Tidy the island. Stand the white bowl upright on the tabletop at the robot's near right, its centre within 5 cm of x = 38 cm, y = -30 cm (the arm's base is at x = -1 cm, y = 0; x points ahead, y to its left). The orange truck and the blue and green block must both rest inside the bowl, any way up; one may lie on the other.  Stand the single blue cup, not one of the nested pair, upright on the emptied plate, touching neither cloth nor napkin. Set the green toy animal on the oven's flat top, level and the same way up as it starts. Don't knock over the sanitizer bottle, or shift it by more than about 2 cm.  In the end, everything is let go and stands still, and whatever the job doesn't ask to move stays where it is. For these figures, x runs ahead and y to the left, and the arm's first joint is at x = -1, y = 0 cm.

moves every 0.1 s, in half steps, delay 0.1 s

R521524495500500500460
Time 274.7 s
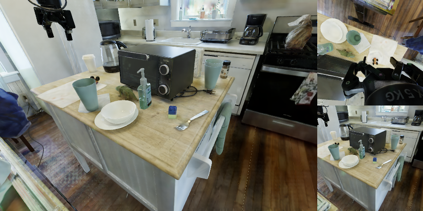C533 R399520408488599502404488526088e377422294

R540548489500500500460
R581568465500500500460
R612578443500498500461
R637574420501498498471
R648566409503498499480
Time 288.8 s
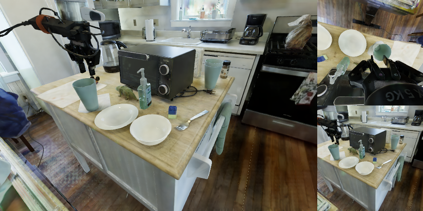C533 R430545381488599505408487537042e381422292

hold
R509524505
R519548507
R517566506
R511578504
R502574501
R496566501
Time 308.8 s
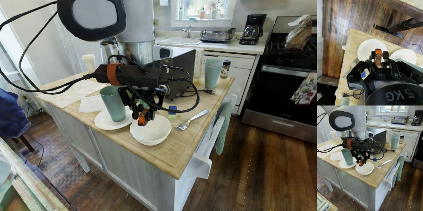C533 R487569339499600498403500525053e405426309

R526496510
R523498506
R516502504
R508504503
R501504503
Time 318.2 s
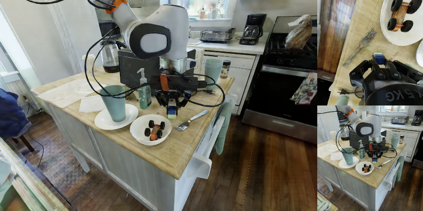C533 R511584365500600500401500516033e425444331

R479420488500554500490
R461402479499570502490
R439404469499582504490
R424410462498588506490
R413424452498590506490
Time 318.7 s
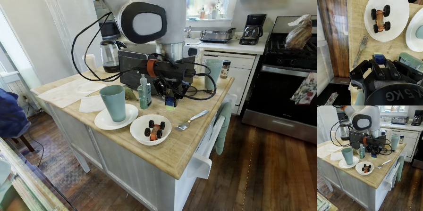C533 R508572364502600502413501550033e418438327

R410434444495590507490
R407450434494588504490
R404460429494588504490
R411478428496576505490
R420492428497566503490
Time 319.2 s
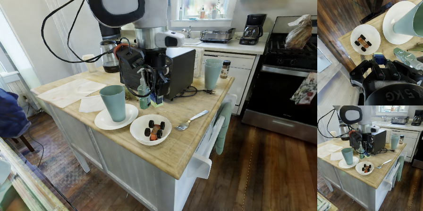C533 R494563354500600501453499588033e406428316

R447496447497544501490
R473494469497526497490
R492492487497512497490
R504490495497506497490
R510492497495504496490
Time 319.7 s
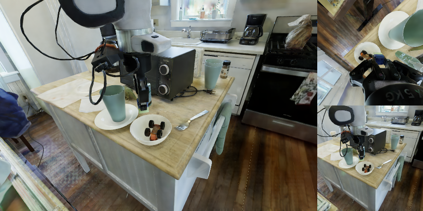C533 R485563347498600502474498597033e401425307

R512492496495502496490
R511492498
R509494499
R507494498
R506496500
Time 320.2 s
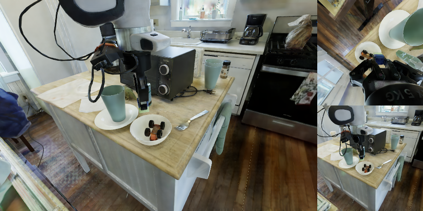C533 R485562346500600500475500597033e401425307

R504498499
hold
hold
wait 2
R502522490499516502490
R503542480499532502490
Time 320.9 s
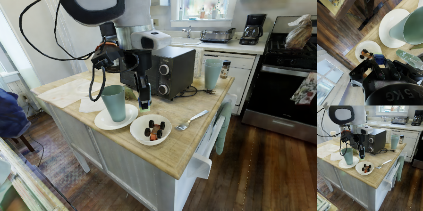C533 R486562346500600500476500597033e401425307

R501560473499546502490
R498574470500556500490
R496580475500554500490
R495580479501550498490
R497572486501536498490
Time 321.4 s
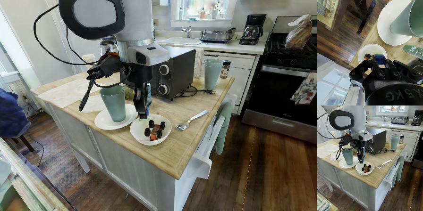C533 R485570342499600499502501600033e404426312

R497566490501524498490
R494556494501514498490
R491548495503510499490
R493536495503506499490
R496526494
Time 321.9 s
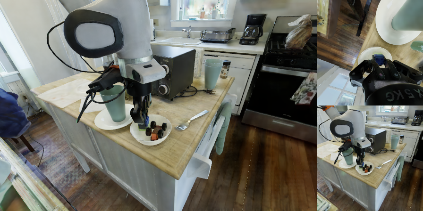C533 R485578341499600499515501599033e408429318

R498518495
R498514495
R498514495
R497514497
R498512495
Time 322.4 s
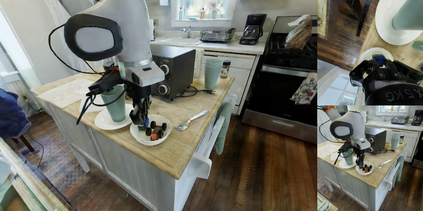C533 R484579341500600499516501599033e408430319

R498510495
R499506497
hold
hold
hold
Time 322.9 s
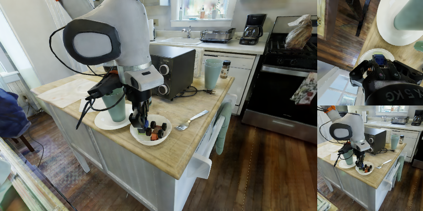C533 R484581340500600500516500599033e409430320

hold
hold
R500496500500500500514
R500496500500500500511
R500496500500500500511
R500496500500500500506
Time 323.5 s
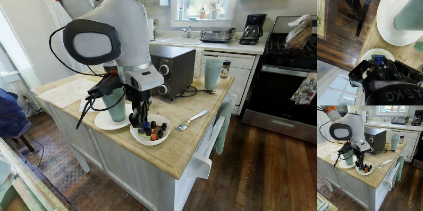C533 R484581340500600500516500599041e409430320

R499466502498494499500
R499438502496486499500
R495400509492466497500
R484370515490454498500
R472356526487440500500
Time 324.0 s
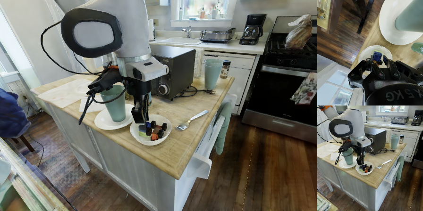C533 R486575341503600497504503600044e406428315

R465352532485434499500
R458366540484428498500
R453382547481424495500
R447406559479418494500
R446424566477416494500
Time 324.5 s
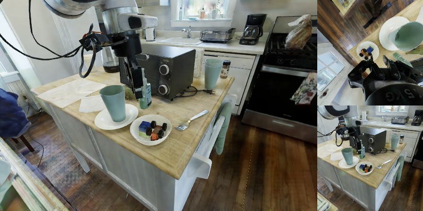C533 R480552350508599491460511591044e395423298

R444446571475416493500
R446462572475416493500
R448476573474416490500
R450484573474416490500
R452494574474416490500
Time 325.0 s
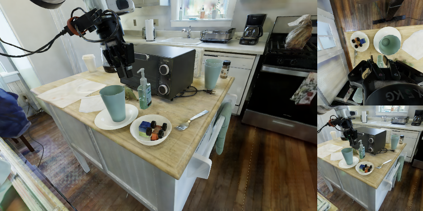C533 R469544367519597488420522556044e390422295

R454504575474416490500
R458516576474416490500
R460526581474416489500
R464538589477414487500
R467546597477414487500
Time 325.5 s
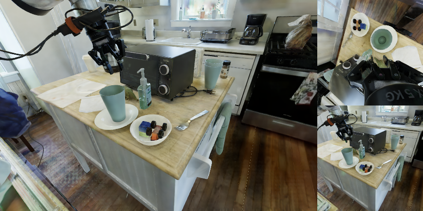C533 R458545382530595489405530504044e390422300

R470556602477416487500
R472562607479416488500
R480572608479420488500
R487580608479422488500
R501588585481434489500
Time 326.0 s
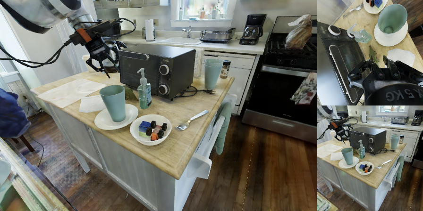C533 R449555399538592497418532452044e391424314

R510592565484442490500
R517568542488462491500
R518542528494478494500
R519516518498488495500
R519502513499492496500
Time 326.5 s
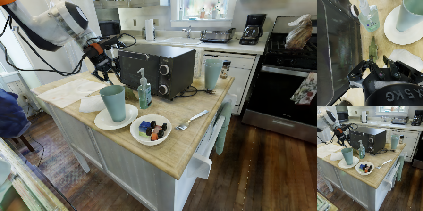C533 R448568408541591501436530429044e393429328

R518498509499496496500
R517498506499496496500
R515500505
R509504503
R506506502
